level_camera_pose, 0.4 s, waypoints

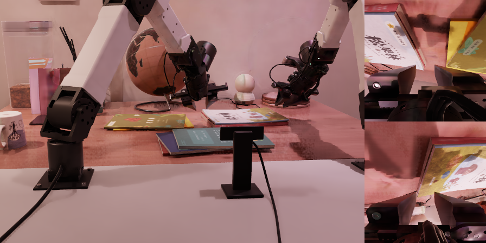R 313 244 1237, -40 71 58, -91 -21 -36, 30. L 57 245 1195, 12 70 70, -98 17 0, 30. Camera 296, 0 24 97, 100 0 0
R578561559460571558409479464030 L514561549512570570402517500030

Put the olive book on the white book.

R541555552472570566404483477029 L480555547518570570402516509029
